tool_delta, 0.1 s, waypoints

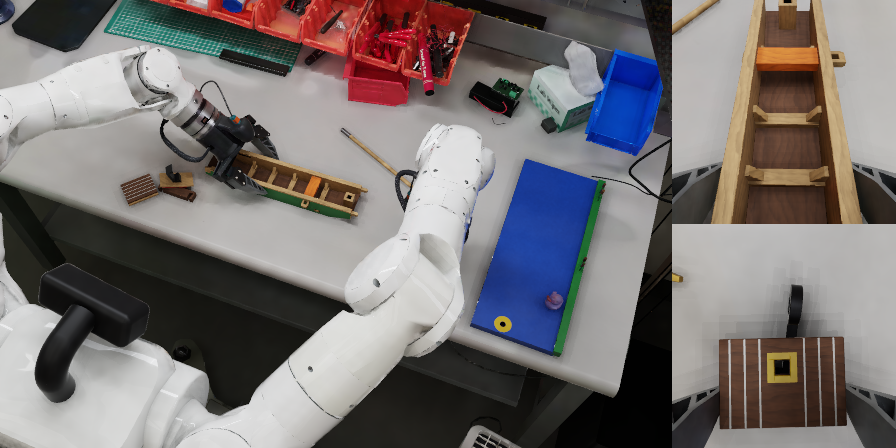R 195 1155 607, 4 100 -4, 58 0 81, 68. L -134 1158 792, 66 71 -25, -34 0 -94, 66. Camera 1181, 0 86 51, 100 0 0

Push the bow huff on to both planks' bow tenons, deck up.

R500501488500499501460 L500500499501500501459
